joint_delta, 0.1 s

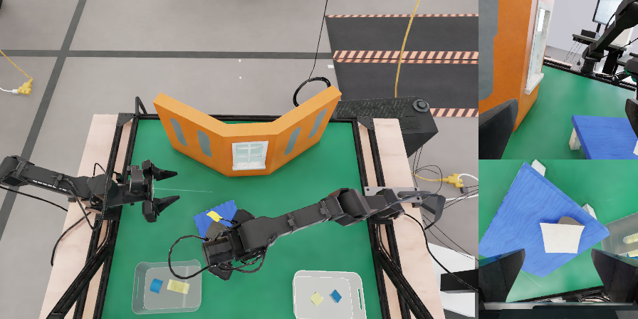R joints 20 138 132 -69 14 43, -133 49 115, 15 32 -93, -90 43 0, 80. L joints -11 20 0 16 -24 -13, 19 204 183, 22 -98 -3, -95 -22 22, 80. Camera -286 3 1023, 42 1 -91, 2 -100 -1

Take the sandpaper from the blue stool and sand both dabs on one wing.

R497526517504499496494
